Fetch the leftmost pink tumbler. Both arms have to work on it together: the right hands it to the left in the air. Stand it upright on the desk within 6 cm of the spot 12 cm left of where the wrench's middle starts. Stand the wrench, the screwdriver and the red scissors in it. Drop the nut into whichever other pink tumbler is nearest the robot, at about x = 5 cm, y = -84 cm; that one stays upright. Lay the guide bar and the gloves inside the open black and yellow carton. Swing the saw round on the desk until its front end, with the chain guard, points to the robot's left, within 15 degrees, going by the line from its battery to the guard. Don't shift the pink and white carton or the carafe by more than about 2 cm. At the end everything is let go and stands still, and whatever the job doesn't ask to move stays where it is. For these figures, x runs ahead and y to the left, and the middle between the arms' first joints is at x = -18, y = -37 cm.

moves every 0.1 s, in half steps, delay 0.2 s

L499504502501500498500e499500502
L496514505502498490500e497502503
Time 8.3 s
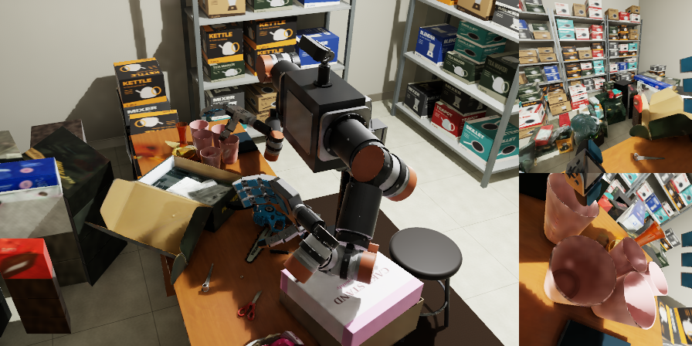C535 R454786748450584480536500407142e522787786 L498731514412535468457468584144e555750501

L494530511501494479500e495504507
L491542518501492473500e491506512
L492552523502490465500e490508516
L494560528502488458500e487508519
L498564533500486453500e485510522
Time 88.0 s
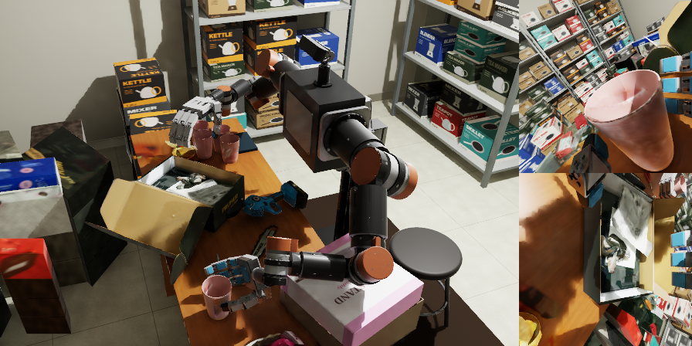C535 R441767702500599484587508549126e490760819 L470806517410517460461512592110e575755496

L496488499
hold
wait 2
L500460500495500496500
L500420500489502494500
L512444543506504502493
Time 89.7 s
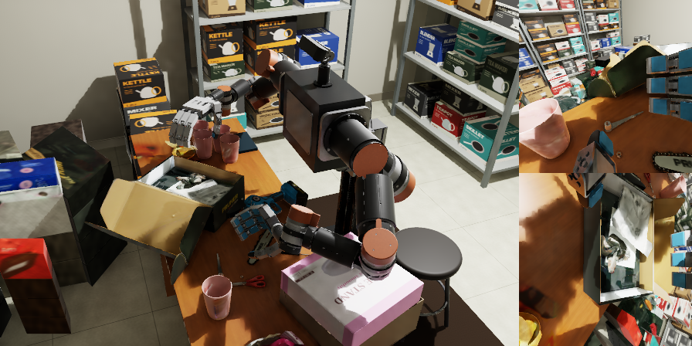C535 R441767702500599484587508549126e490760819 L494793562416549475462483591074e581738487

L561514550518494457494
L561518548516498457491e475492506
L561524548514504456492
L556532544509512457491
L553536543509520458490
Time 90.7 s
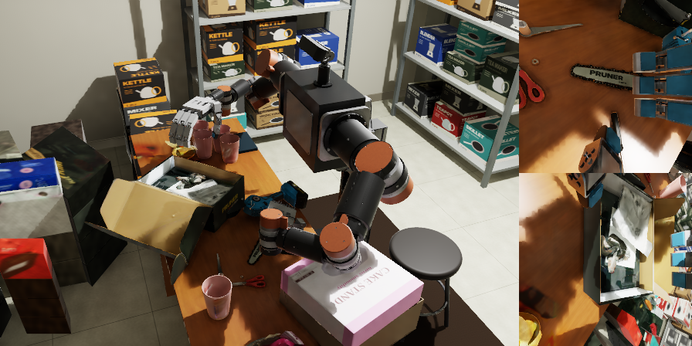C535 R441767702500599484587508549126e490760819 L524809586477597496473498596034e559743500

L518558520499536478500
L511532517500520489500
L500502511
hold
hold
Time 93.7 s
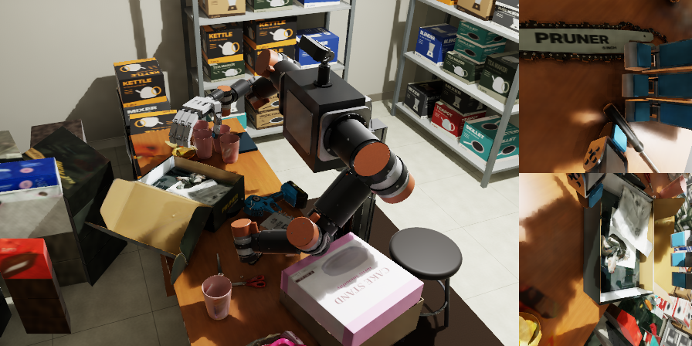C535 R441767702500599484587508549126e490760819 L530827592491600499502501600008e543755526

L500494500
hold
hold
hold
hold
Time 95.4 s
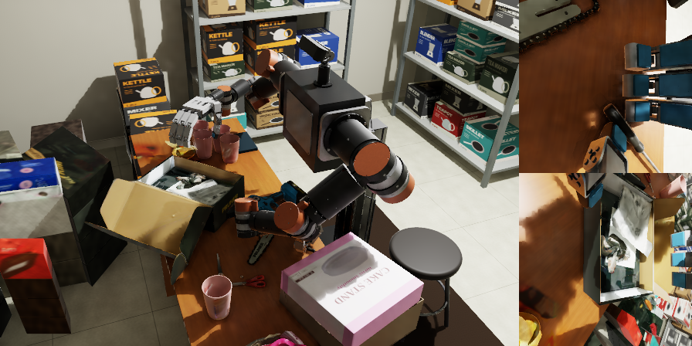C535 R441767702500599484587508549126e490760819 L547827596492600503551501586008e537756545

L527500508501526498500
L527500508501526498500
L529498508500524500500e507512526
L527500508502522501500e508512524
L524500509502520501500
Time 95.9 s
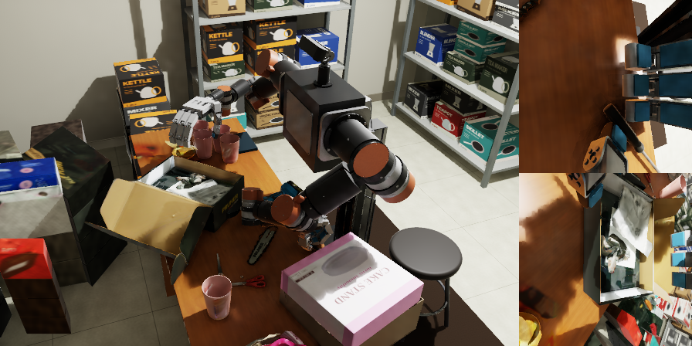C535 R441767702500599484587508549126e490760819 L555827597494600505571501570008e537757555

L523500506500522500500
L521500506500520500500
L521500506500518500500
L519500505500518500500
L516500504500514500500
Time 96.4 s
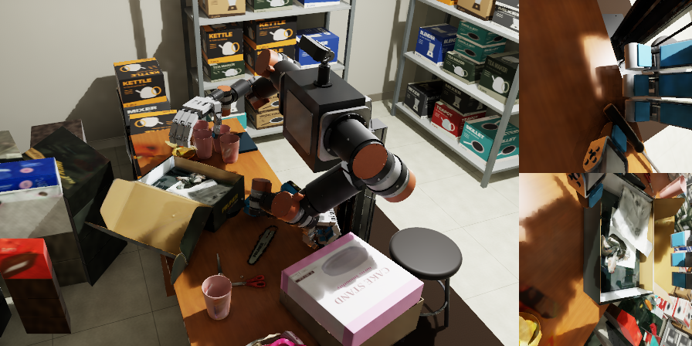C535 R441767702500599484587508549126e490760819 L561827599495600507584501555008e538759561

L508500501500506500500
hold
hold
hold
L505500504500504500500
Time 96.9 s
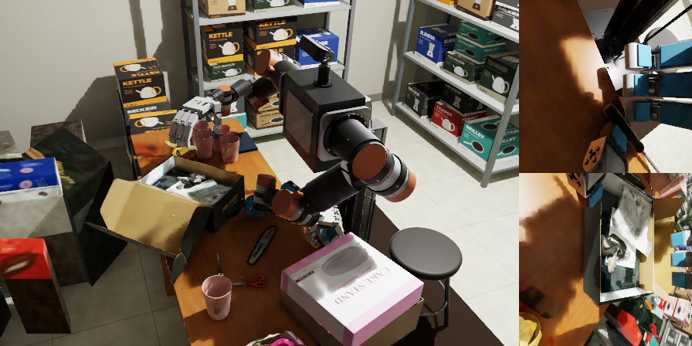C535 R441767702500599484587508549126e490760819 L564827599495600507588501548008e539760565

L509500505
L509500503498504499500
L508502503e520522516
L509502505501504498500
L507500505
L507500505500502500500
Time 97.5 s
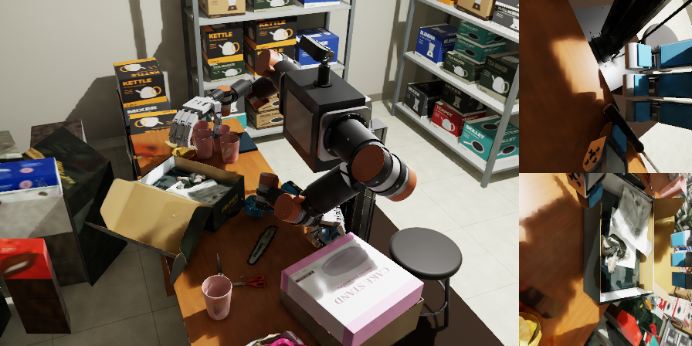C535 R441767702500599484587508549126e490760819 L566827600496600506590501544008e542762567

L504500501
L502502501497500503500e508508503
L500504500495500507500e505506498
L499504502497500508500
L498504499495500509500
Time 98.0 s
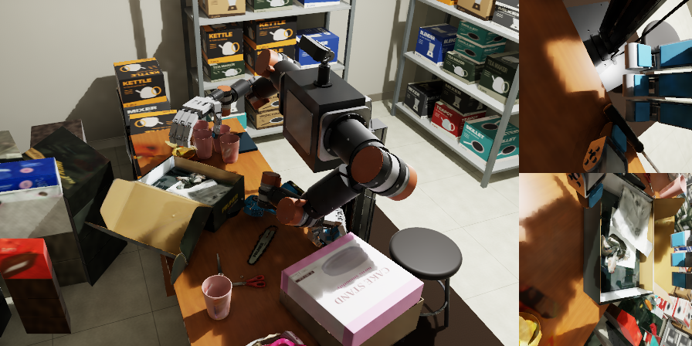C535 R441767702500599484587508549126e490760819 L567827601494600504590503543008e544764568

L500504500495500507500
L500506500497500508500
L500504500498500506500
L498502499494500511500e490492488
L498504499491498518500e491492484
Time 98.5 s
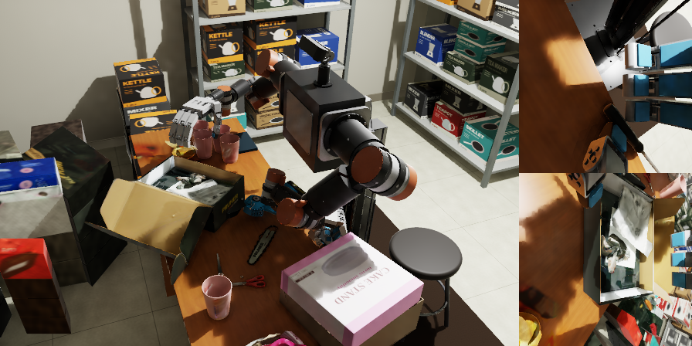C535 R441767702500599484587508549126e490760819 L567828601487599500590511543008e544765566

L499504497494500517500
L498504499492500516500
L496506499491500518500
L498504499493500512500
hold
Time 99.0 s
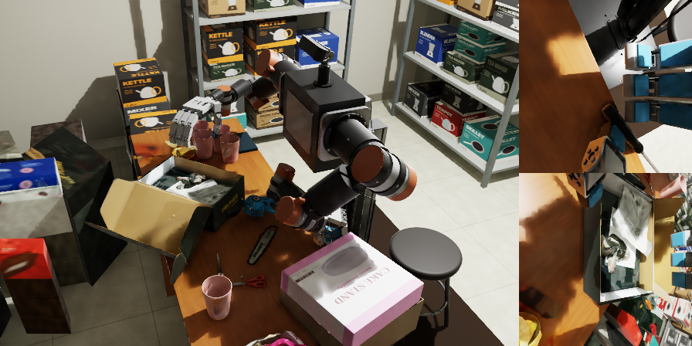C535 R441767702500599484587508549126e490760819 L567829601472596492586528542008e543764564

hold
hold
hold
hold
L500502500
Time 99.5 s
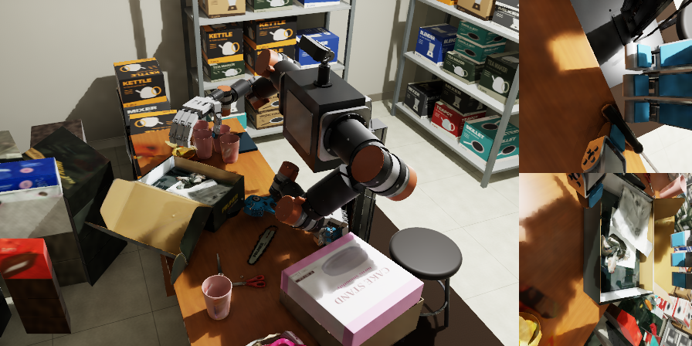C535 R441767702500599484587508549126e490760819 L566829601469594490585533542008e543764563

L500504500
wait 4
L500504500
hold
hold
hold
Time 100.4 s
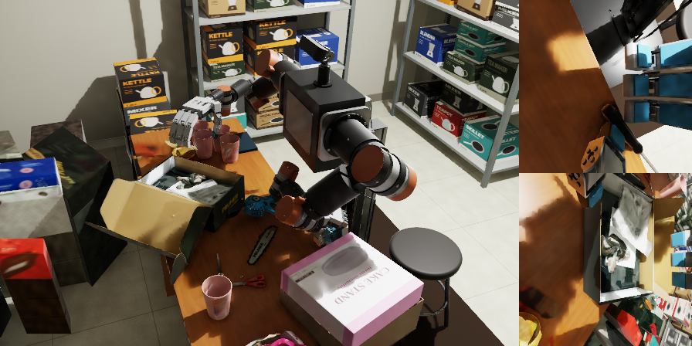C535 R441767702500599484587508549126e490760819 L566829601469594490585532542008e543764563

L498508499
L498512499
L496518499
L501504498
L500506500
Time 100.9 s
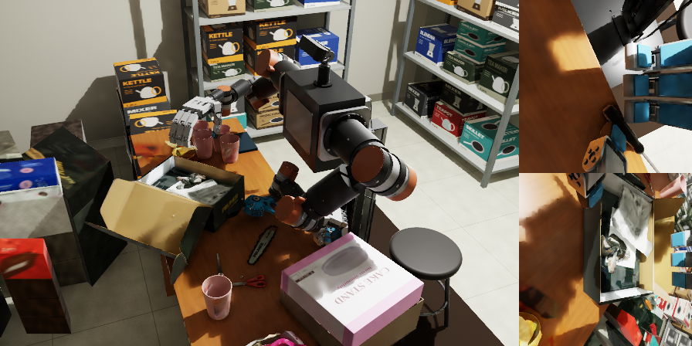C535 R441767702500599484587508549126e490760819 L566829601469594490585532542007e543764563

hold
L500500500
L500500500
L500498500
L500496500
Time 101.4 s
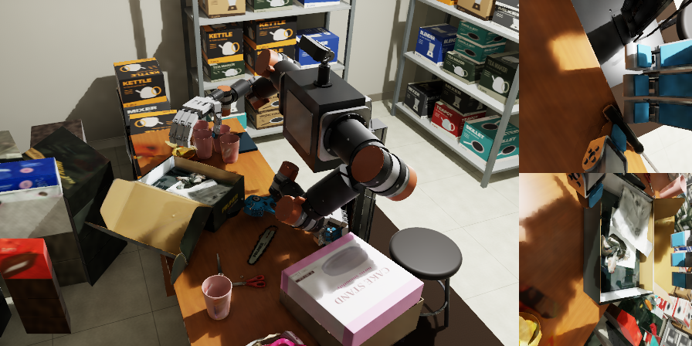C535 R441767702500599484587508549126e490760819 L566829601469594490585533542007e543764563

L497488501
L497490501
hold
hold
hold
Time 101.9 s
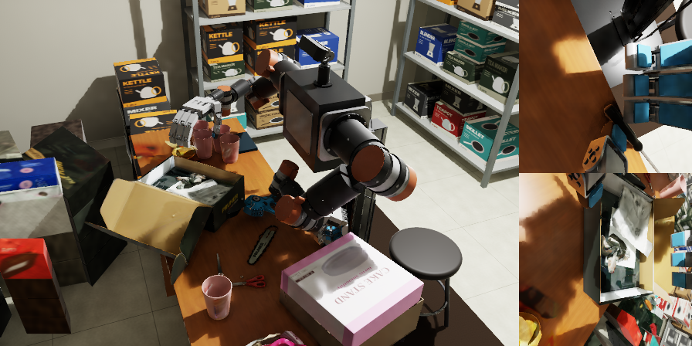C535 R441767702500599484587508549126e490760819 L566827601469594490585532542007e543764564

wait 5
L501502498501504496500
L499502497503510492500
L498502499501512492500
L499502497502512490500
L500500500502506494500
L503500503
hold
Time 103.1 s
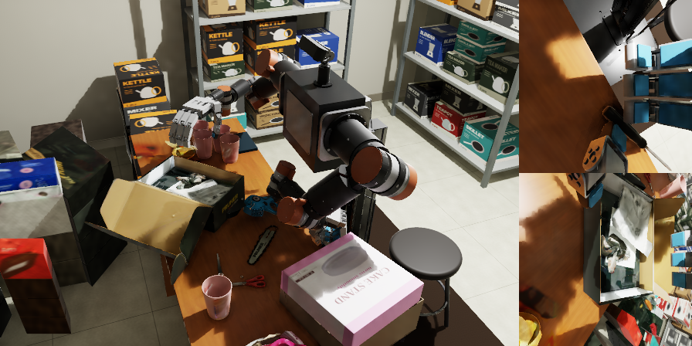C535 R441767702500599484587508549126e490760819 L565828600474596494590527535007e545766568

hold
L502500501501500496509
L503500503500498494509
hold
L505500504e500500500
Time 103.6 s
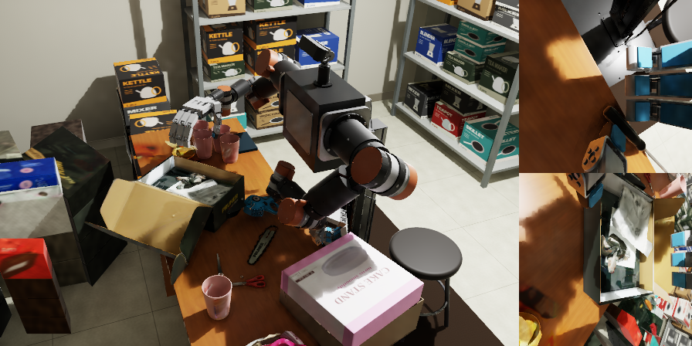C535 R441767702500599484587508549126e490760819 L565828600475597494590526535013e546766569

L502502501e496496499
L500504500
hold
L502504501e497496497
L502502501e491494495
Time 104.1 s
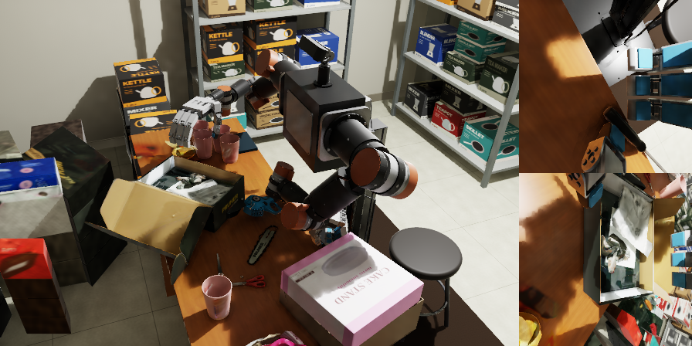C535 R441767702500599484587508549126e490760819 L565828600476597494590525536015e549768570

hold
hold
Le493494495
Le489492494
Le491492495
